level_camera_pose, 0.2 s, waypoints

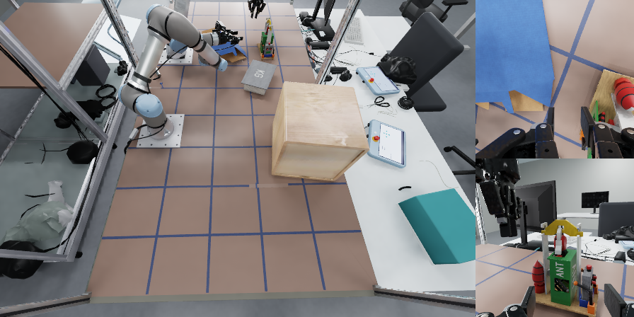R 27 794 1411, 88 12 46, 46 0 -89, 73. L 130 762 1598, -18 97 -18, 91 23 35, 31. Camera 993, 2 87 49, 100 -2 0
R507698603588512546546500411073 L533690649482597482591523535031

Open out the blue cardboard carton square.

R507698603588512546546500411074 L507701656472588462575545548030
